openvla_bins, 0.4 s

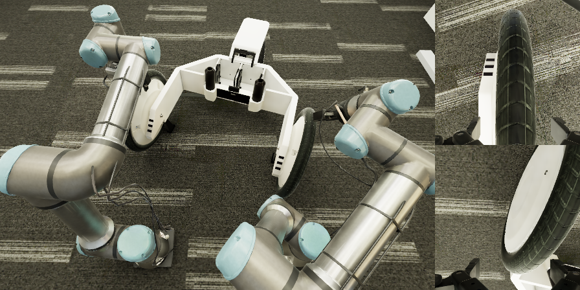R 392 -94 804, -4 4 100, -100 2 -4, 88. L -341 -244 958, 2 51 86, -95 -26 18, 88. Camera 1076, 1 -50 -86

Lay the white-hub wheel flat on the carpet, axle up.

128 128 128 128 128 128 255 128 128 128 128 128 128 255
